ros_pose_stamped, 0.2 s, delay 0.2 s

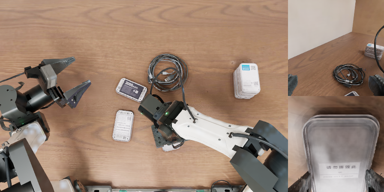R 186 -28 18, -1 -1 -100, 25 -97 1, 59. L 323 227 225, 57 -82 0, -82 -57 1, 75. Camera 26 38 890, 33 2 -95, 0 -100 -2
right_pose: {position: {x: 0.1860, y: -0.0278, z: 0.0175}, orientation: {x: 0.992, y: 0.125, z: -0.005, w: 0.004}}
right_gripper: {position: 0.0589}
left_pose: {position: {x: 0.3234, y: 0.2271, z: 0.2251}, orientation: {x: 0.629, y: -0.324, z: 0.624, w: 0.332}}
left_gripper: {position: 0.0751}

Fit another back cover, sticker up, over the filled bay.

right_pose: {position: {x: 0.1932, y: -0.0218, z: 0.0561}, orientation: {x: 0.989, y: 0.126, z: 0.039, w: -0.064}}
right_gripper: {position: 0.0523}
left_pose: {position: {x: 0.3233, y: 0.2272, z: 0.2248}, orientation: {x: 0.629, y: -0.324, z: 0.624, w: 0.332}}
left_gripper: {position: 0.0756}
